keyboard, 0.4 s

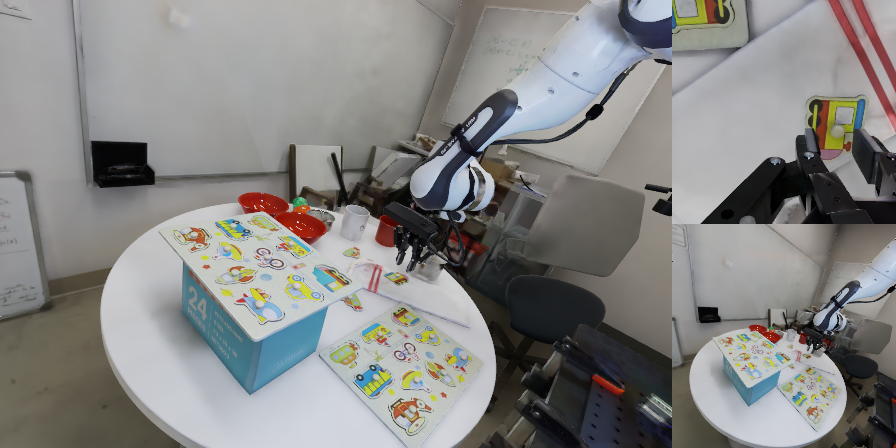R 297 420 751, 0 100 3, -67 -2 75, 31. Camera 485, 10 42 90, 97 -24 0

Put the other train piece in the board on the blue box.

> a1 f13 w3 e1 x1
